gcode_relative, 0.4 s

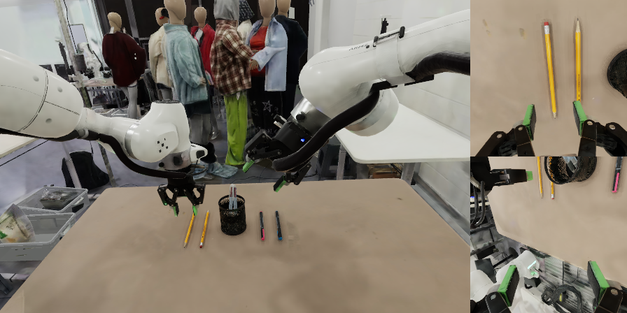R 421 -91 244, 0 62 -79, 0 -79 -62, 80. L 528 133 78, 0 0 -100, 0 -100 0, 48. Camera -148 -82 579, 90 7 -43, 5 -100 -7

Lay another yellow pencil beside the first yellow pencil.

T2 G91 G1 X0.0 Y-0.2 Z17.6 A0.1 B-0.2 C0.0 S80.2
